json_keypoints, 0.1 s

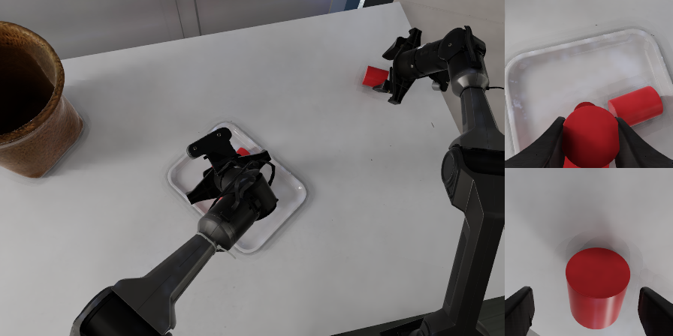R 571 -409 50, 41 25 -87, -83 49 -26, 74. L 396 -3 99, 54 17 -82, 32 -95 2, 34. Camera 83 -1 901, 35 -7 -93, -20 -98 0
{"right": {"points": [521.5, -438.9, 154.9, 610.6, -431.9, 62.0, 531.9, -385.9, 37.9]}, "left": {"points": [330.9, -23.4, 198.2, 404.3, -28.4, 99.6, 386.9, 22.6, 98.8]}}

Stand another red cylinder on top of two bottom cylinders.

{"right": {"points": [523.2, -435.2, 140.1, 611.5, -426.6, 46.4, 531.5, -381.6, 23.0]}, "left": {"points": [330.8, -22.2, 190.4, 398.9, -9.4, 91.9, 392.4, 9.5, 91.9]}}
